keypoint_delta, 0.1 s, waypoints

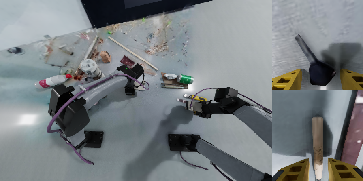R 393 549 19, -1 100 -1, 24 2 97, 21. L -49 554 170, 0 100 0, 2 0 -100, 49. Camera 571, -2 96 28, 100 2 0

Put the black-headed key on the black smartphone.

R499500500502500505499499497 L500503499500499494500500503
